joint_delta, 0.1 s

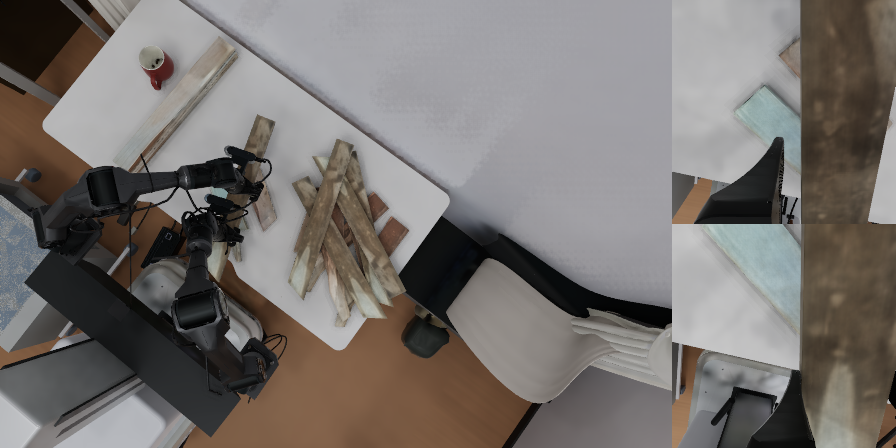R joints 50 122 -71 -2 44 36, 232 -16 125, -1 -2 -100, 30 -95 1, 62. L joints -37 137 -104 3 62 -56, 365 22 137, 0 0 -100, 29 -96 0, 89. Camera 356 -325 1443, 7 5 -100, 59 -81 0

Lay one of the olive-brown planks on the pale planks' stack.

R499496498500501496459 L499506510498490496501
